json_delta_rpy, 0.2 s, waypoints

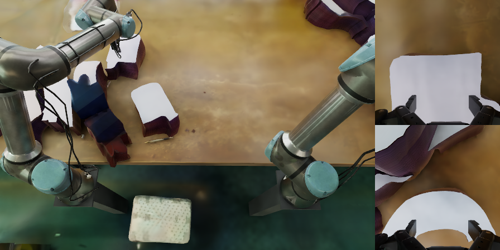R 507 -838 151, 0 -1 -100, -72 69 -1, 87. L 675 330 135, 1 0 -100, -99 12 -1, 88. Camera -194 -20 1095, 41 2 -91, 1 -100 -1

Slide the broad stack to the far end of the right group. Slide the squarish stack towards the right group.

{"right": {"position": {"x": 0.0, "y": -0.2, "z": 0.0}, "grip": 0.99}, "left": {"position": {"x": 1.2, "y": -1.7, "z": -2.5}, "rotation": {"roll": 0.0, "pitch": 0.1, "yaw": 0.3}}}
